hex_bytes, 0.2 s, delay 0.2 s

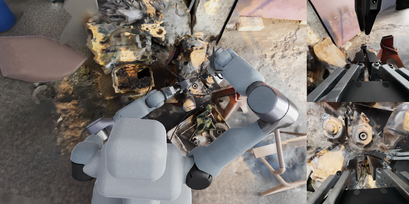R 287 1077 563, -14 96 24, -67 9 -74, 22. L 273 1122 570, 84 16 52, 46 28 -84, 6. Camera 1575, 1 94 35, 100 -1 0

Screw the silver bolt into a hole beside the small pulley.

7F080F861800800800CAD800800800800800800FFF
